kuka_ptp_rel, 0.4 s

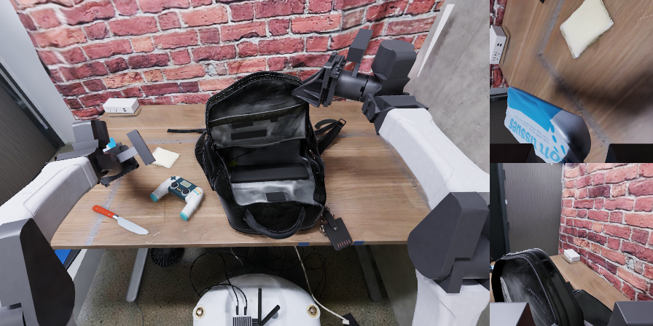R joints -2 123 121 2 -61 -4, 574 -120 334, 51 86 0, 86 -51 7, 22. L joints 12 110 89 -24 -5 71, 499 416 140, 67 23 -71, -57 -46 -69, 15. Camera 51 24 632, 69 -1 -73, -3 -100 -2

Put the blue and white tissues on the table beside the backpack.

R: GRIP(18.6)
L: PTP_REL {A1 1.23, A2 9.33, A3 8.27, A4 0.41, A5 -1.89, A6 -0.46}
L: GRIP(0.0)
